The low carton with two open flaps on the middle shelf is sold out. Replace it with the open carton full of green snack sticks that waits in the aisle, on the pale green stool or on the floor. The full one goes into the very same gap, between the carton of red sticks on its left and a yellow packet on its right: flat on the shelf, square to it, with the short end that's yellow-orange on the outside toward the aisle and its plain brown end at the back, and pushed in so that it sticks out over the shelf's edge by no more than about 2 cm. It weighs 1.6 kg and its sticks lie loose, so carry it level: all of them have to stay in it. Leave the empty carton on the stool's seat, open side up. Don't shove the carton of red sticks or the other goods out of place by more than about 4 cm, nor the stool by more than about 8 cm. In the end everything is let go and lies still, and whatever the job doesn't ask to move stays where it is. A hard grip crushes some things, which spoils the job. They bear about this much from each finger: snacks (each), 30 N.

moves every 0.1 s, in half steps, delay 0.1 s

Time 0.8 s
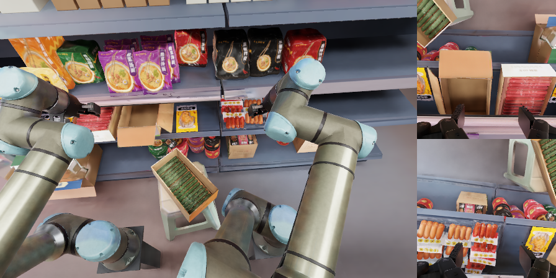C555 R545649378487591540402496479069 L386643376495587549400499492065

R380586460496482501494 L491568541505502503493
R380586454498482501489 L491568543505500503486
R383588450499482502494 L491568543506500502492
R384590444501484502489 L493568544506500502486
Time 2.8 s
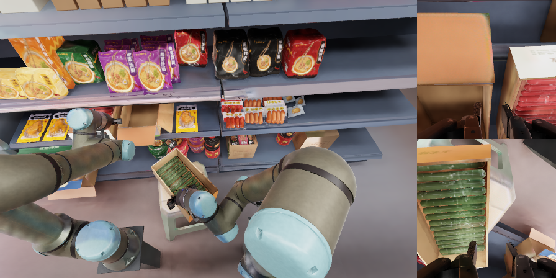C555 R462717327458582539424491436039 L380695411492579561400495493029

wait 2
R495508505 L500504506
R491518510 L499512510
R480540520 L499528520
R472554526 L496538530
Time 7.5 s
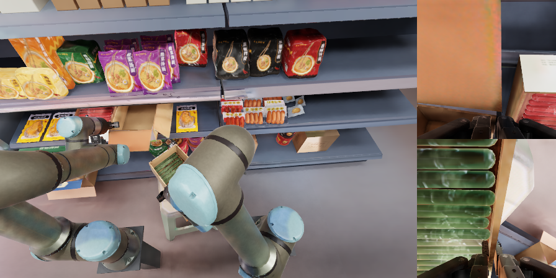C555 R446735340462581545424500435009 L381696404505577564400508497006

R495480497500510500491 L497450354506524500495
R493482496500512500491 L473468367504532499495
R493480496501512498491 L456474377504536499495
R493482496500512500491 L424486397502542499495
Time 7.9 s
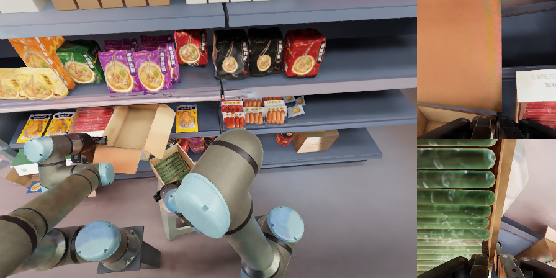C555 R444731340466581547419500441009 L377687375518574564402510517006

R495482497500510500491 L406488409502546501495
R492484498500510500491 L383494425500548500495
R492482500500510500491 L374496429500548500495
R486480505500512500491 L364504445502548499495
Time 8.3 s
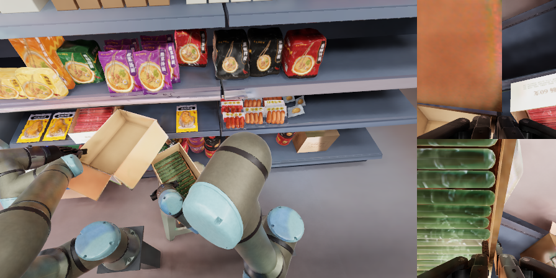C555 R443728339469581549416500446009 L361686361535574558410509542006

R481474509500514500491 L361508453502550499495
R467460516500516500491 L361520469501548498495
R459452520500518500491 L361524477500548500495
R444442531500520500491 L364534491500546500495
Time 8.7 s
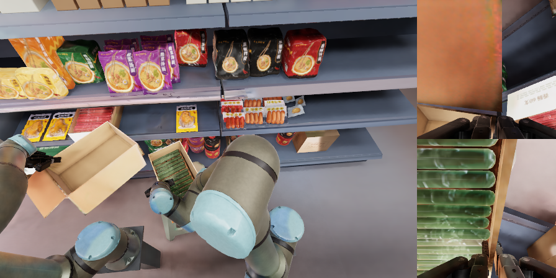C555 R438722341473581552411500454009 L336688353551573545427510568006

R434442536499520498491 L366536497502546501495
R423446550501520498491 L372538505500542500495
R419456557500520500491 L378536509500540500495
R411476569500520500491 L397532512500532500495
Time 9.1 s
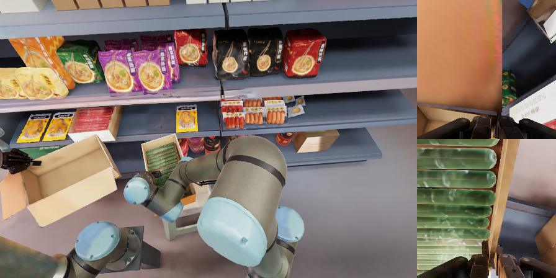C555 R426711349480581555406500465009 L312694353562573529449509585006

R408492575498520499491 L412530512500526500495
R405502586499520498491 L442522509500518500495
R406508589499518498491 L456518509500512500495
R413512595501516498491 L480508505
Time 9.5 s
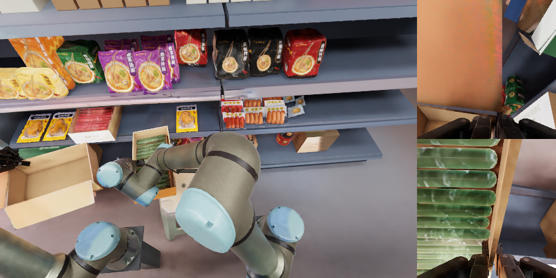C555 R408708363486581557403500477009 L298699355565574519463509592006

R422514597501514498491 L489504501
R437512603501514498491
R447512606499512498491
R464516612499508498491
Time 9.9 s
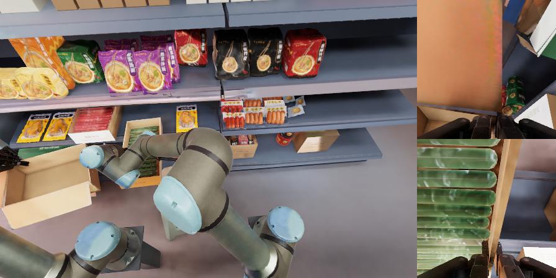C555 R394709381492581558401500486009 L296699355565574518464509593006

R472518619499506498491
R480522621
R480522621498504499491
R484522614
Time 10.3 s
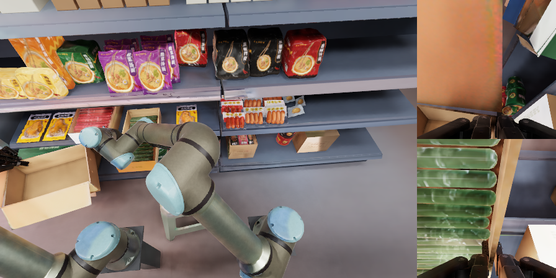C555 R388711402494581558401500490009 L296699355565573518464509593006

R484522606500504500491
R489524588
R493526575
R498526553
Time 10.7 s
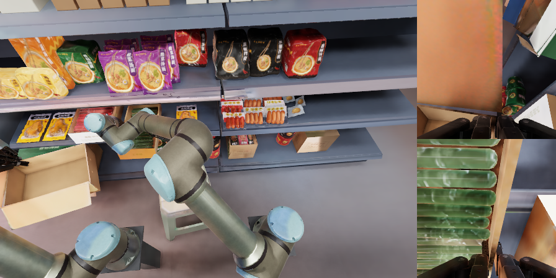C555 R385713421495581559400499492009 L296699355565573518464509593006

R498526537
R499526518
R501522511
R501518504
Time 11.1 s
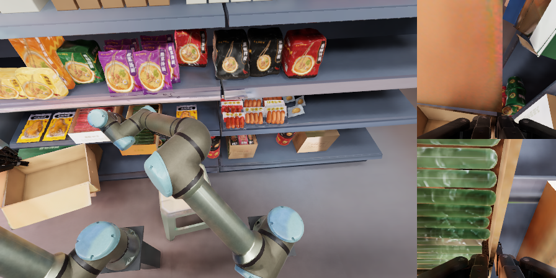C555 R385717427495581559400500492009 L296699355565573518464509593006

R501514502
R502512501
R502510501
R502512501499500498517
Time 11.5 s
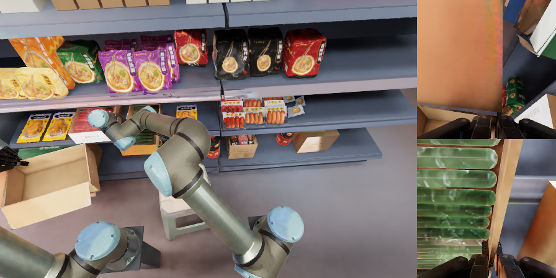C555 R385717428495581559400500492009 L296699355565573518464509593006

R502512501499500498517
R502512499499500498517
R503514497497500497508
R503512497
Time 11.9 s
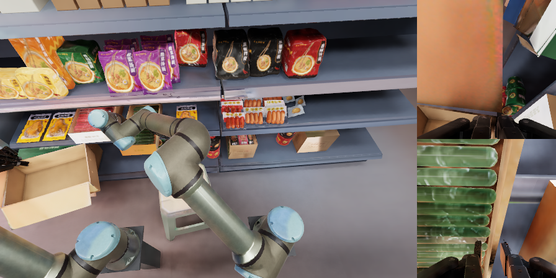C555 R385718428495581559400500492026 L296699355565573518464509593006

R501506498
R500502500
hold
R500492492
R502482484
R504458460502500501507
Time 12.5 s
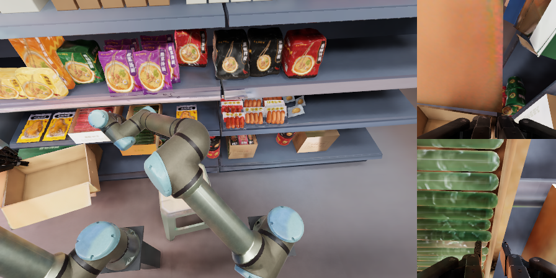C555 R385719427496582558400501492026 L296699355565573518464509593006

R505432443501500502507
R514428415506500502519
R522434400508500502513
R536450381516500502524
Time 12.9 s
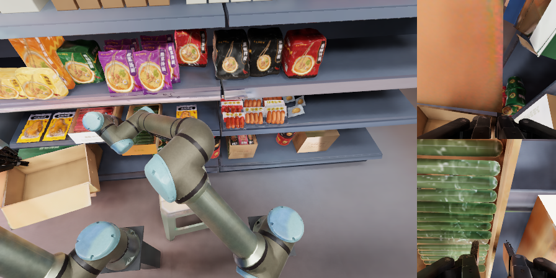C555 R387710416496581559400501492039 L296699355565573518464509593006

R544460373518498503513
R551478369518498503516
R554486374516498502505
R559514394512500503506
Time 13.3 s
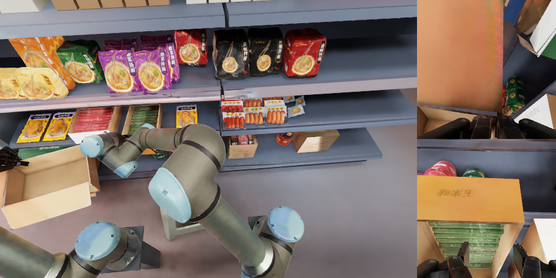C555 R395705393495574567400501491059 L296699355565573518464509593006

R565534410510500503500
R558556447
R547562473
R525560515
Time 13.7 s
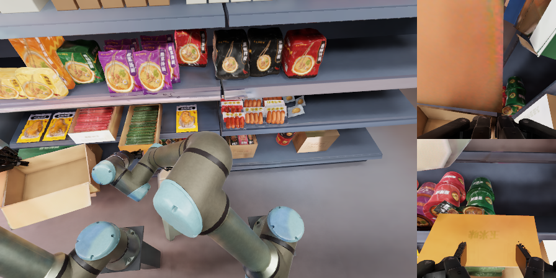C555 R406713378494571570400500491063 L296699355565573518464509593006

R514556535
R501536552
R496522555
R493510564
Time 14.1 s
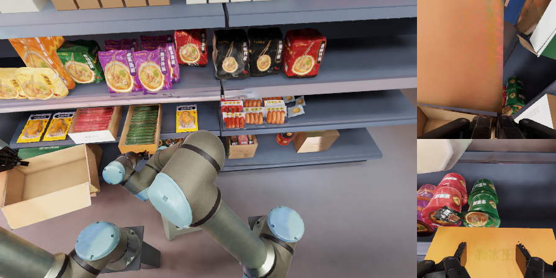C555 R409722384494571570400500491063 L296699355565573518464509593006

R494506571
R495500581
R494500583
R494498583
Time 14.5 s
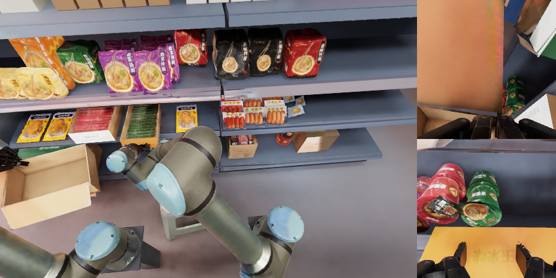C555 R408723397493571570400500491064 L296699355565573518464509593006

R493498581
R496498569
R497498559
R498500537
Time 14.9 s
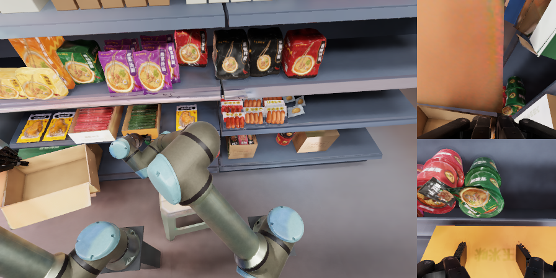C555 R406723411493571570400500491064 L296699355565573518464509593006

R498500524
R500500508
R501498504
hold
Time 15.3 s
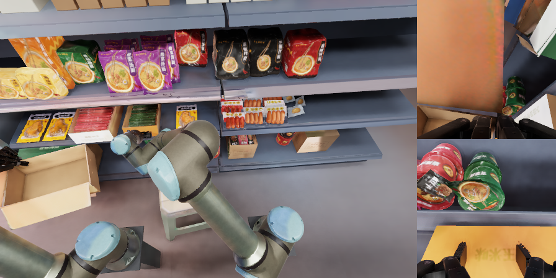C555 R406723415493571570400500491064 L296699355565573518464509593006

hold
R502490494 L501500502
R502484486 L501498504
R504464468 L511500511
R504448453 L523500514500502500495
R522432442 L550504522500504500495
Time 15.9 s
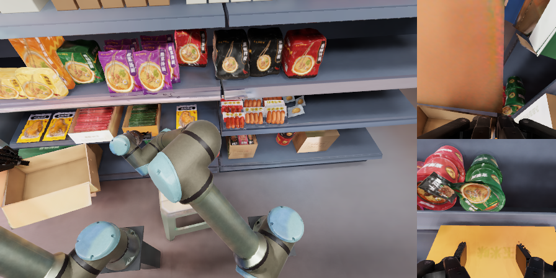C555 R407720411494571570400500491064 L297699357566573518464509593006

R537426439498498499500 L570504525
R567426443 L604510530500506500495
R582430449496496499500 L624514533500506500495
R611442463496494499500 L644518536500508500495
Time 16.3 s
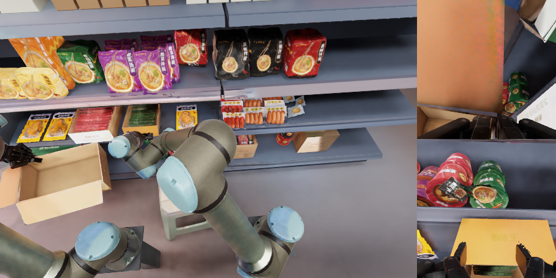C555 R416708401494572569400501490064 L311701361566573516467509594006

R625448475494492500500 L649518540500508500495
R641454484494494500500 L653518539500508500495
R642456486494494500500 L655520539500508500495
R644458487494494500500 L656522535500506500495
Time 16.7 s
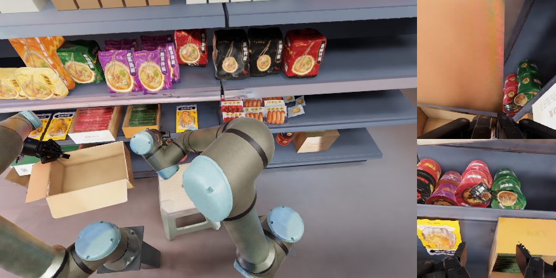C555 R439700396492575566401501486064 L338705368567573512472509595006

R644458487494492500500 L657522533500506500495
R644456487494494500500 L656524527500506500495
R644458487494494498500 L657524525500508500495
R644458487494494498500 L656526521500508500495
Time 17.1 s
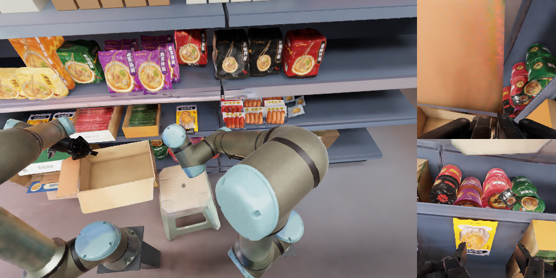C555 R466693394489578562402500482064 L366709374567573510476509597006

R645460485494492498500 L656528519500506500495
R638460485494492500500 L656530515500506500495
R630464487494494500500 L656530513
R608468490496496501500 L651534509500506500495
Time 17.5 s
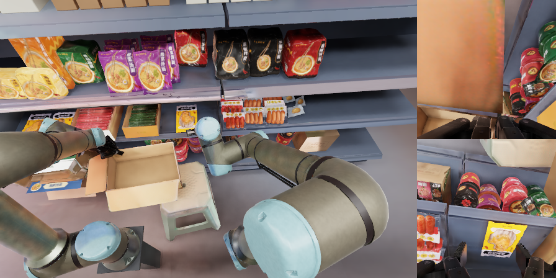C555 R492686391487581558402500478064 L395715378567574507480509597006

R591474491496496499500 L646540504
R560482493 L628556495
R543486495 L615564489
R518494496 L586574481
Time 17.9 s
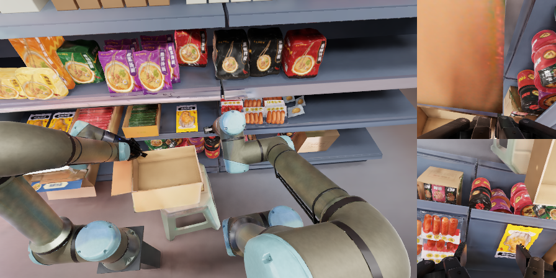C555 R507682390486582556403500476064 L420723379567574506482509598006

R507496498 L568576477
L541572478
L530564481
L513546489
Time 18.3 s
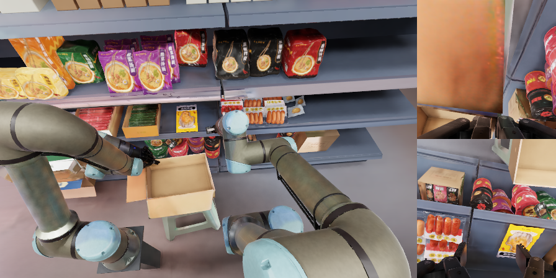C555 R509682390486582556403500476064 L432736375568574506482509598006

L508534494
L500518500
L500512500
L500504500
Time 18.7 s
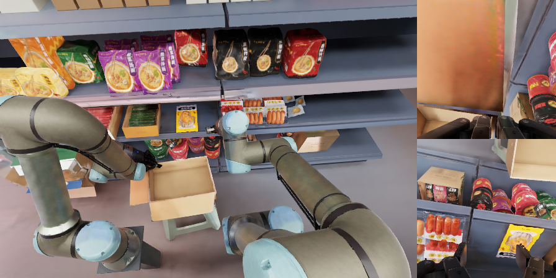C555 R509682390486582556403500476064 L433742374568574506482509598006

hold
L500502500500500500529
L500502500500500500529
L500502500500500500529
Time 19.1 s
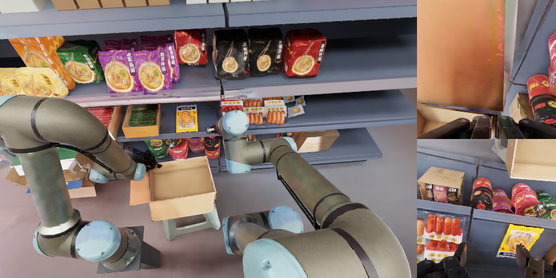C555 R509682390486582556403500476064 L433742374568574506482509598011

L502500501500500500518
L500500500500500500505
hold
hold
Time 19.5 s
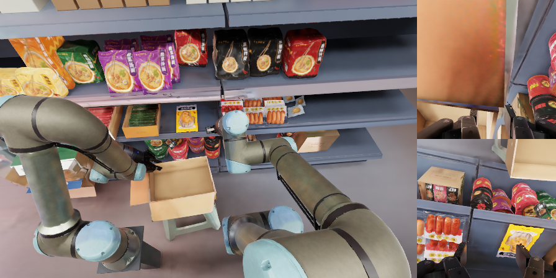C555 R509682390486582556403500476064 L433742374568574506482509598035

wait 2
L496496499
L492492500
L482478499
L473468499
L465448499
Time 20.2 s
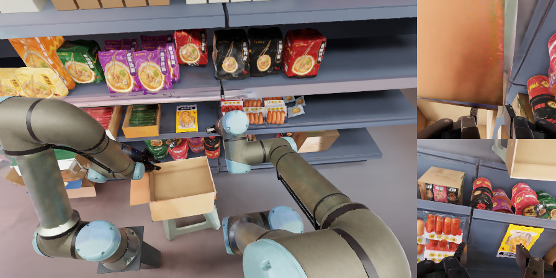C555 R509682390486582556403500476064 L431740374567574505482510598035

L463438498
L465424499
L469422498
L477426500
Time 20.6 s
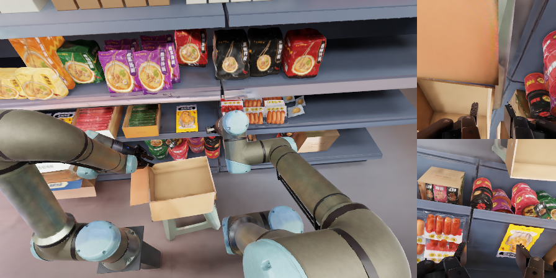C555 R509682390486582556403500476064 L424729373567574505482510598035

L484434500
L489454501
L494466500
L498486501
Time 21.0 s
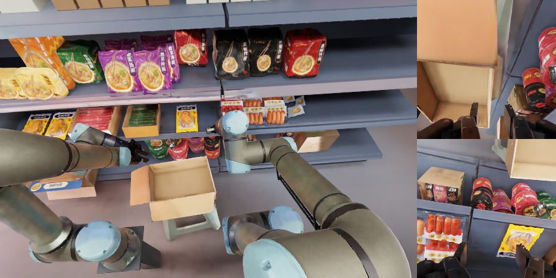C555 R509682390486582556403500476064 L421718373567574505482510598035

L499492502
hold
hold
hold
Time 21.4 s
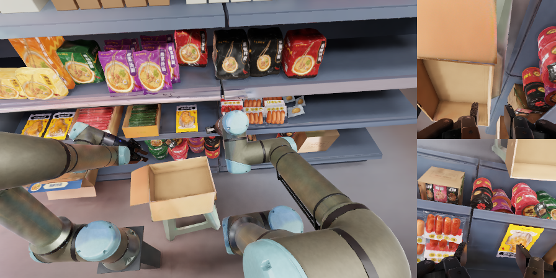C555 R509682390486582556403500476064 L421717373567574505482509598035

hold
hold
hold
hold
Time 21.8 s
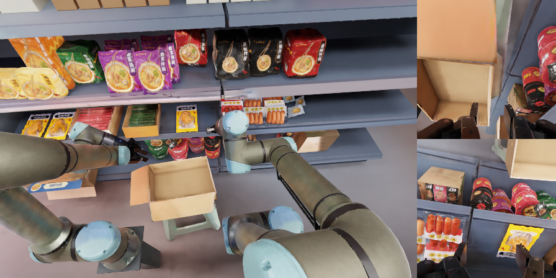C555 R509682390486582556403500476064 L421717373568574506482509598035

hold
hold
hold
hold
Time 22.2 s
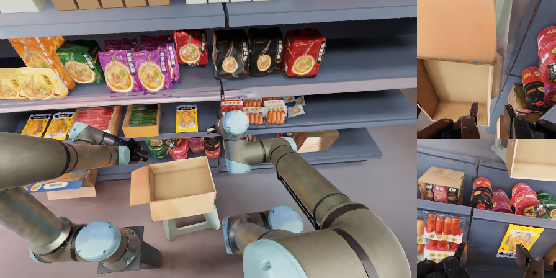C555 R509682390486582556403500476064 L421717373568574506482509598035

hold
hold
hold
hold
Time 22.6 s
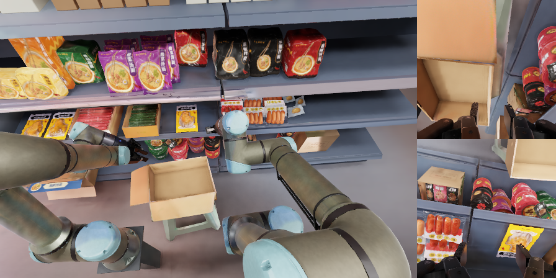C555 R509682390486582556403500476064 L421717373568574506482509598035

done
